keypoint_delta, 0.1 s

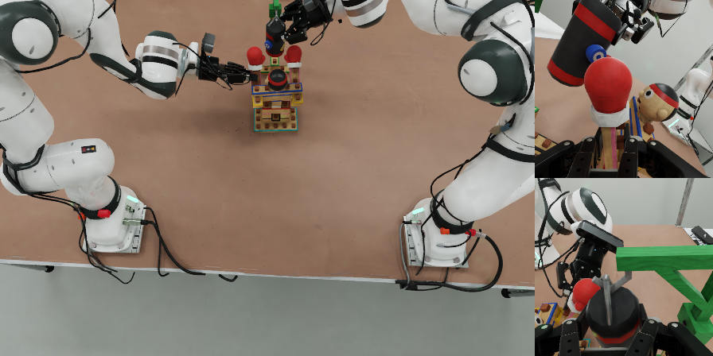R 21 842 804, -86 50 -1, -2 -1 100, 61. L -50 933 706, 98 21 -5, 8 -55 -83, 27. Camera 1138, -1 93 36, 100 1 0

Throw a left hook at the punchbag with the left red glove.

R500500500499500540501500460 L509495527490519486500487443
